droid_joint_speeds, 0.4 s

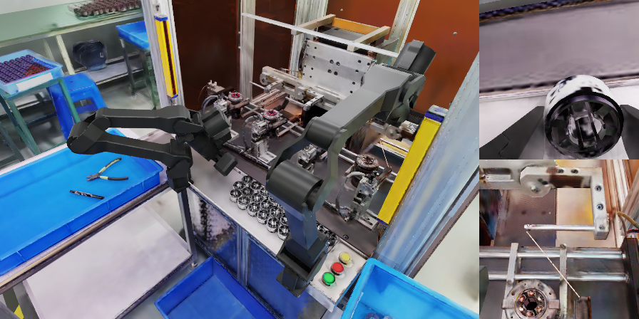R joints 0 70 74 -44 -1 -1, 355 -220 395, 76 2 -65, 2 -100 0, 86. L joints -33 23 14 -51 -15 -23, 144 181 152, 54 -4 -84, -10 -100 -1, 31. Camera -338 -377 785, 54 54 -65, 71 -71 0

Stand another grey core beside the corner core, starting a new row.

[0.00, 0.00, 0.00, 0.00, 0.00, 0.00, 0.00, -0.08, 0.16, 0.18, -0.16, 0.05, -0.07, 1.00]
